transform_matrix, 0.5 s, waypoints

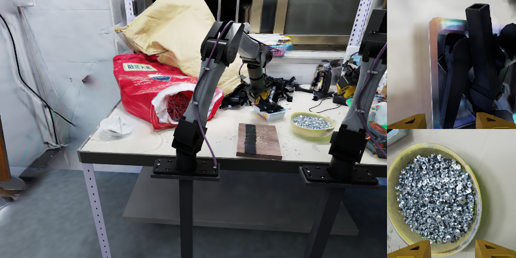R 328 -339 163, 23 42 -88, 13 -91 -40, 24. L 435 -49 85, 36 -26 -90, 43 -81 41, 29. Camera -678 155 521, 88 7 -47, 8 -100 0
right matrix: 0.965 0.128 0.228 0.328 0.021 -0.907 0.421 -0.339 0.261 -0.402 -0.878 0.163; gripper: 0.024
left matrix: 0.829 0.428 0.359 0.435 0.530 -0.806 -0.264 -0.049 0.176 0.410 -0.895 0.085; gripper: 0.029

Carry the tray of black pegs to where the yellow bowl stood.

right matrix: 0.965 0.129 0.229 0.328 0.021 -0.906 0.422 -0.339 0.261 -0.402 -0.877 0.164; gripper: 0.025
left matrix: 0.835 0.414 0.362 0.437 0.520 -0.809 -0.274 -0.048 0.180 0.417 -0.891 0.051; gripper: 0.030
